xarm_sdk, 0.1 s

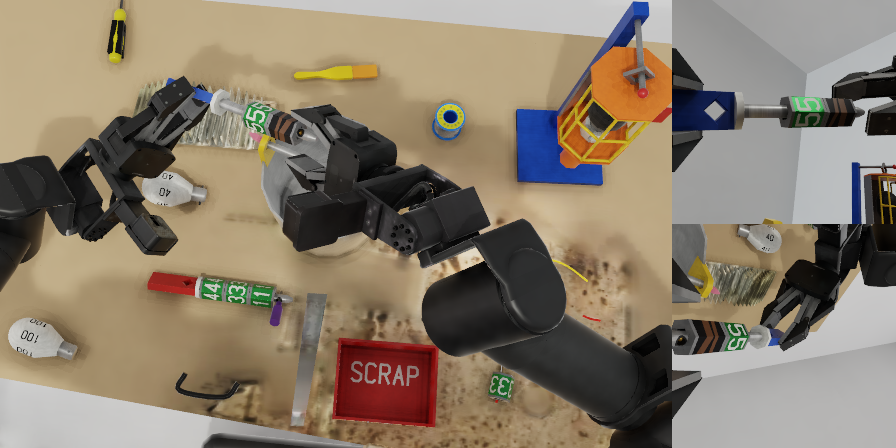R 473 70 310, 54 70 -47, 69 -6 72, 52. L 536 219 257, 61 -67 41, 21 -37 -91, 30. Camera 159 1 1087, 27 3 -96, 10 -99 0
right.set_servo_cartesian([472.8, 70.4, 310.3, 123.2, -30.9, 123.4])
right.set_gripper_position(414)
left.set_servo_cartesian([536.0, 218.7, 257.5, -65.5, -4.8, -139.7])
left.set_gripper_position(238)

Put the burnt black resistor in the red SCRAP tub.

right.set_servo_cartesian([481.9, 81.4, 303.1, 123.2, -30.6, 123.4])
right.set_gripper_position(419)
left.set_servo_cartesian([535.9, 218.5, 257.5, -65.4, -4.8, -139.8])
left.set_gripper_position(0)
